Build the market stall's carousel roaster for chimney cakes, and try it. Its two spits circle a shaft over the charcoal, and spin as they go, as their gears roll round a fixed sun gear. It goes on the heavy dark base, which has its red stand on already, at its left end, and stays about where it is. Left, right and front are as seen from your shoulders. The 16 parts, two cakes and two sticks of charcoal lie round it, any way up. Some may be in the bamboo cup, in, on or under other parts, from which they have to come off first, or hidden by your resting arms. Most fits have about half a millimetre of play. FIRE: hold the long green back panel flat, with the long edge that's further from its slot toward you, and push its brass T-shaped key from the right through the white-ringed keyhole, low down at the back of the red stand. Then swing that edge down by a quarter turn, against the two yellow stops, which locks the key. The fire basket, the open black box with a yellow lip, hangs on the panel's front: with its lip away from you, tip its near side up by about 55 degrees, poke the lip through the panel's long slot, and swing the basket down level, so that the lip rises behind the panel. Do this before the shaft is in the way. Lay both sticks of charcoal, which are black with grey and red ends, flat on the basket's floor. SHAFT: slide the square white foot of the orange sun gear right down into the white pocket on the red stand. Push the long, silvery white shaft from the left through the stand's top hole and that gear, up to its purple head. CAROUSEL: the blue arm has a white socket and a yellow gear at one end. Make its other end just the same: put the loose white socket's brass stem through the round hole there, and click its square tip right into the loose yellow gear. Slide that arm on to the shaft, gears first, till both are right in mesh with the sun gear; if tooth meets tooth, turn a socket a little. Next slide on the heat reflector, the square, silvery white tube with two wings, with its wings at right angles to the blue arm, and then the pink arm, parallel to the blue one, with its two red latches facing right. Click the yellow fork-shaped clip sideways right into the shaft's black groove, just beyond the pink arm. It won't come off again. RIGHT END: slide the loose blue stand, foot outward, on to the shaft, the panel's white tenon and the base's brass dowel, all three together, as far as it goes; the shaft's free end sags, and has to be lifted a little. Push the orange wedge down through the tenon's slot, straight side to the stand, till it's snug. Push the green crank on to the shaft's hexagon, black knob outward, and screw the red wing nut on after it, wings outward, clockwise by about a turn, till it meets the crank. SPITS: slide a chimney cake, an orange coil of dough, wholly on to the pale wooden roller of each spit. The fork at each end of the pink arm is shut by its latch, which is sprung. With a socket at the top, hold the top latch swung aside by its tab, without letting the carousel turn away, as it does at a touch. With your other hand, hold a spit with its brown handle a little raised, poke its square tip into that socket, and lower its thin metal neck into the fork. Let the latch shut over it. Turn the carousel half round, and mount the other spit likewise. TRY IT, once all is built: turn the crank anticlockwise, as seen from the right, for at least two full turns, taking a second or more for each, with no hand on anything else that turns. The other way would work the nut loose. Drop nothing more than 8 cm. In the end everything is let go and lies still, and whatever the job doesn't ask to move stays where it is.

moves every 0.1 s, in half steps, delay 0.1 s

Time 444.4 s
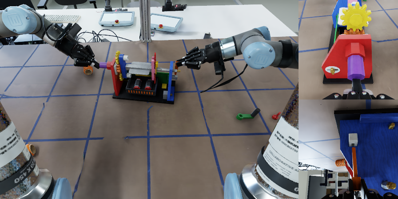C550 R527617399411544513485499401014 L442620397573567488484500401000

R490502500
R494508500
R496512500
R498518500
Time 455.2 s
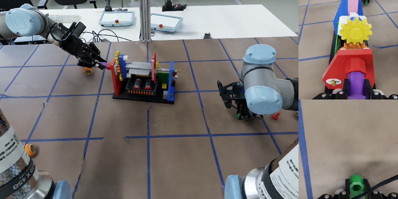C550 R593651352521598503493499600024 L449617396574566491484504401027

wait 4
R498482498 L500498500
R498462498 L500500500
R494438502498502504490
R490418508500502508490
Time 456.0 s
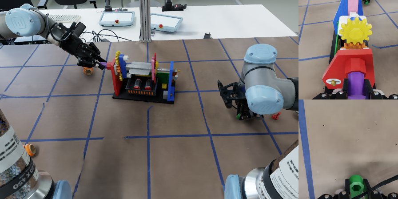C550 R593650352521598502493499600024 L449617396574566491484504401027

R466418522502504526490
R444422534504504544490
R414426551505506570490
R389428565507508592490
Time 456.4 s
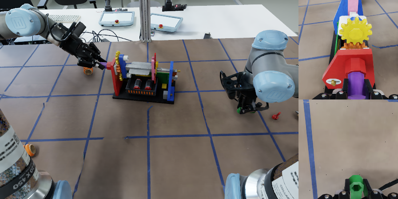C550 R589641354511599502494498600024 L449617396574566491484504401027

R371426577507510608490
R359422585509510616490
R355420591509512622490
R353418593509512624490
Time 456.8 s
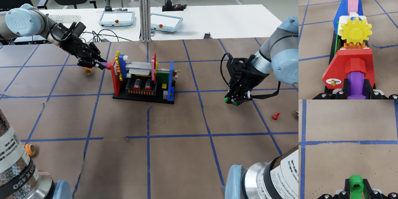C550 R574634362470595505499495600024 L449617396574566491484504401027

R355418595509512624490
R359416595509514624490
R367422589507514616490
R377426585507512608490
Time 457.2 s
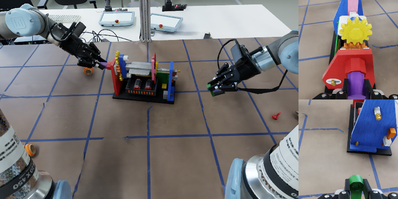C550 R556625372427568509506493600024 L449617396574566491484504401027

R389442571505510584490
R398456557503508564490
R414472541502506540490
R428482527502504524490
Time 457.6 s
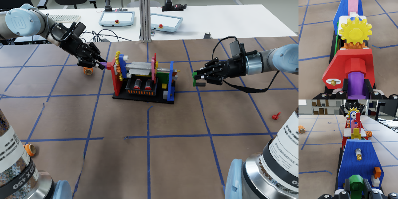C550 R542618381407535514513494599024 L449617396574566491484504401027

R450490518500502512490
R468494510500502506490
R482496504
R490498502
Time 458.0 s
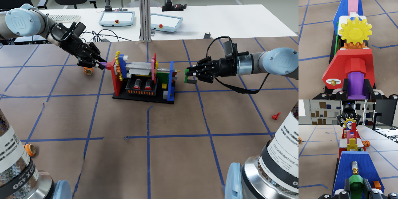C550 R535616384405528516515495599024 L449617396574566491484504401027

R494498500
hold
hold
hold
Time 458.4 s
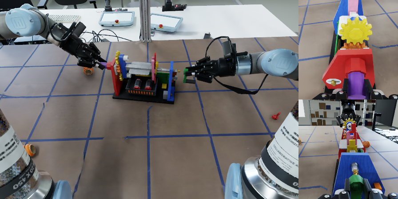C550 R534616384405528516515495599024 L449617396574566491484504401027

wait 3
R496500502
R490500504502498498490
R486502506
R484502508504498498490
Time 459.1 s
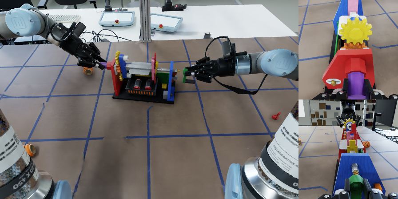C550 R533616384405528516515495599024 L449617396574566491484504401027

R488502508
R492502506
R496502504
hold
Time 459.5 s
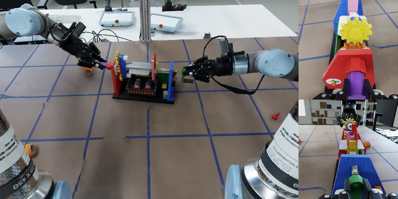C550 R532616384405528515514494599024 L449617396574566491484504401027

R494502502
R490502504
R486500504
R480502504
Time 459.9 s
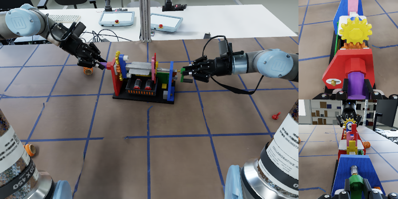C550 R531616385405528515514493599024 L449617396574566491484504401027

R480502502
R480502502
R486500502
R490500500
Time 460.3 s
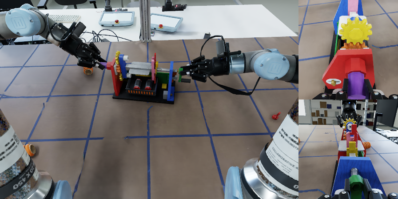C550 R529616385405528515514493599024 L449617396574566491484504401027

R496500500
hold
hold
hold
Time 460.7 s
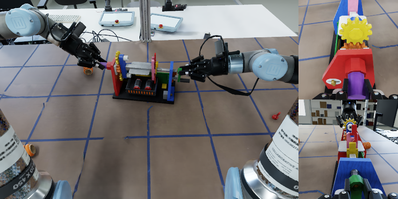C550 R528616385405528515514493599024 L449617396574566491484504401027

R496500500500500498490
R494500500
R490500502
R488500502
R490500502
R494500500
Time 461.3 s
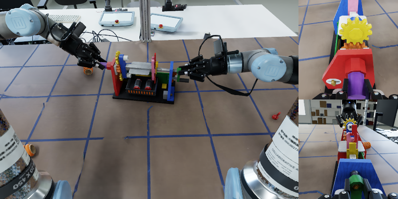C550 R527616385406529515514493599024 L449617396574566491484504401027

hold
hold
hold
hold
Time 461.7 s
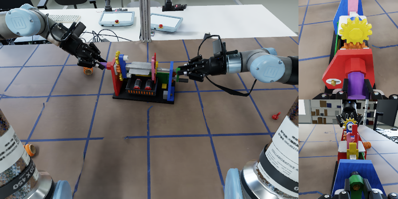C550 R527616385406529515514493599024 L449617396574566491484504401027

R496500502
R492500502
R486500502
R482502504
R482502504
R482502504
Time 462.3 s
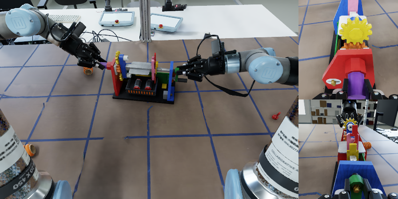C550 R525616386406529515514493599024 L449617396574566491484504401027

R488502502
R492500502
hold
hold
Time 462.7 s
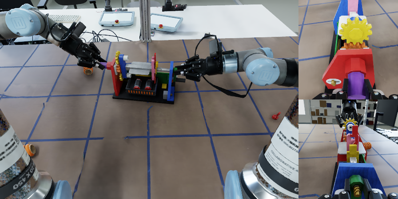C550 R524616386406529516514493599024 L449617396574566491484504401027

hold
hold
R498500500500498498514
R500500498500498498514
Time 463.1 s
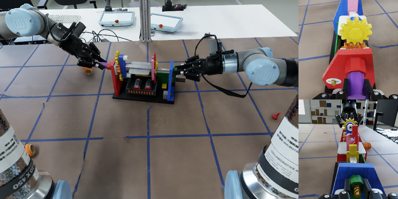C550 R523616386406529516514493599024 L449617396574566491485504401027

R500500498500500498514
R500500500500500500514
R500500500500500500511
hold
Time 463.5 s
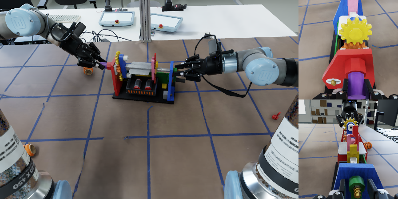C550 R523616386406530515514493599038 L449617396574566491484504401027

R520494498
R538488494
R570480489500498498500
R594474485500498496500
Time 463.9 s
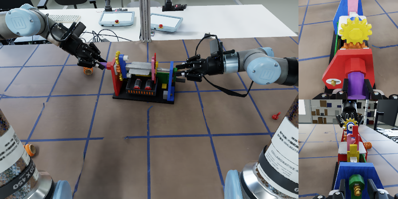C550 R525616385406530515514494599038 L449617396574566491484504401027

R620484471504492482500
R640496461506486468500
R664514447510478452500
R685528435512470438500
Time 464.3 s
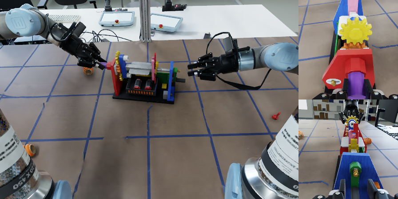C550 R538614383407536513511492599038 L449617396574566491484504401027

R699536428513466428500
R709542424513464422500
R715546422515464418500
R719546420515462416500
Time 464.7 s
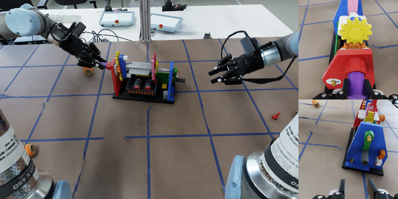C550 R561619374420560504494486599038 L449617396574566491484504401027

R721548422515462416500
R723546422515462414500
R721546422513462416500
R719544424513464416500
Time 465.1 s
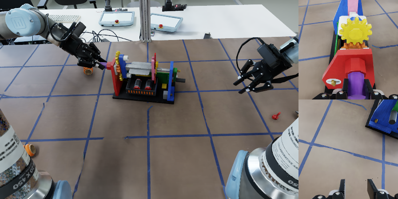C550 R587625365445584498473485595038 L449617396574566491484504401027

R707542430513466420500
R693538434513468426500
R662532445511472436500
R634526453508476448500
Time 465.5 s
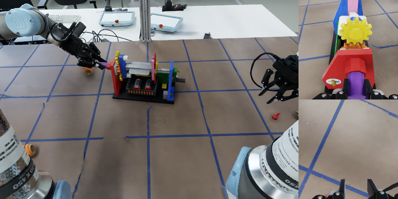C550 R612630356476597497456491589038 L449617396574566491484504401027

R606520463506482458500
R586516469504486466500
R558510478502490476500
R538506486502494486500
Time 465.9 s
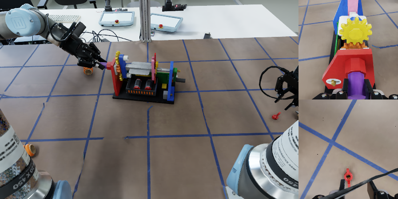C550 R626633352495600499447498585038 L449617396574566491484504401027

R520502492500496492500
R510502496
R506500498
hold
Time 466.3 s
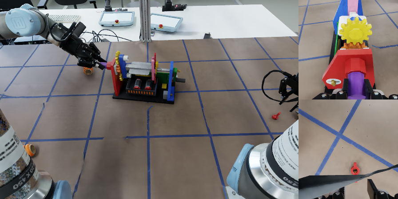C550 R629634350500600500446500584038 L449617396574566491484504401027

hold
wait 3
R498516504
R498530506502500500500
R498552508
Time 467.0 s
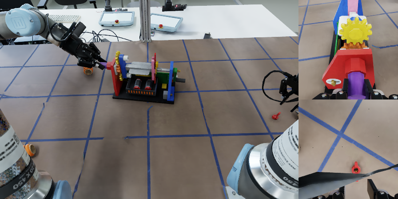C550 R630634350500600499445501584038 L449617396574566491484504401027

R498570510504498500500
R498578510
R498580510
R498574508
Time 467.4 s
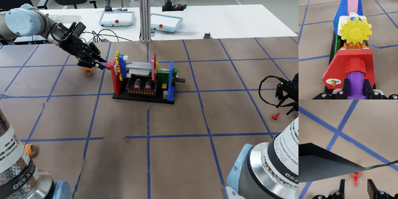C550 R630641351501600501445500583038 L449617396574566491484504401027

R498568504
R498558502
R498548502
R496534500
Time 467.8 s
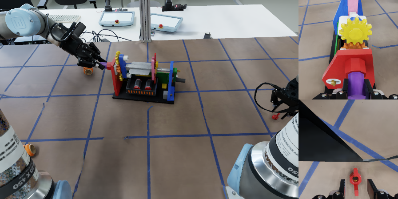C550 R630649352501600501445499583038 L449617396574566491484504401027

R496522500
R496512500500498500462
R498506500500498500462
R498504500500498500462
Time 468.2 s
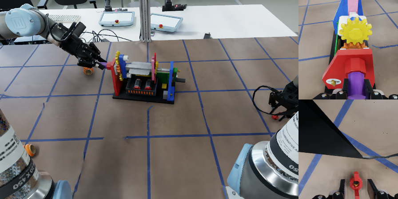C550 R630652352501600501444499583038 L449617396574566491484504401027

hold
R498502500500500500476
R498502500500500500481
R498502500500500500481
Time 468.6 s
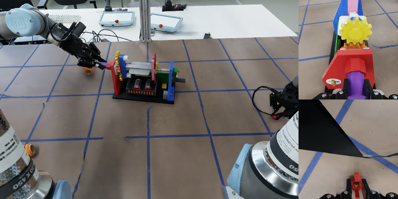C550 R630652352501600502444499583019 L449617396574566491484504401027

R498502500500500500481
hold
hold
R498482498
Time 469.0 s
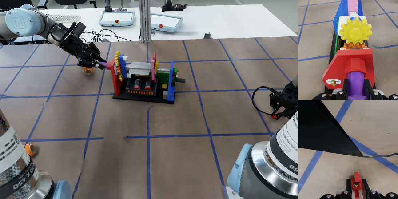C550 R630653353501600502444499583019 L449617396574566491484504401027

R498464498
R494442500500498502490
R492420504504496504490
R466422516516486510490
R442426524528476518490
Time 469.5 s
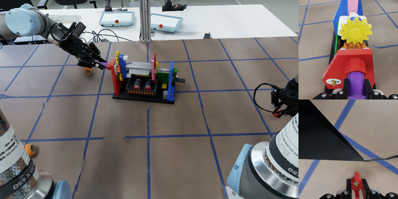C550 R629647352500600502443499582019 L449617396574566491484504401027

R406436537544462528490
R378444545556450538490
R354446555568440545490
R342446561574434549490
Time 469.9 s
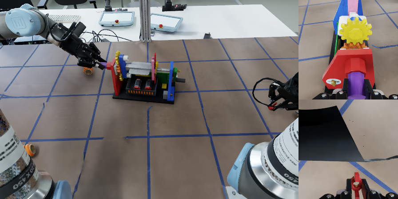C550 R617639357485597519432476569019 L449617396574566491484504401027

R334444563578432551490
R330442563580430553490
R328442563582430553490
R328440563582430553490
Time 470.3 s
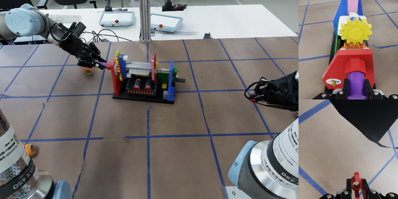C550 R599634364460584537425447539019 L449617396574566491484504401027

R330442561582430555490
R330442561582430555490
R330442561582432555490
R332442561582432555490
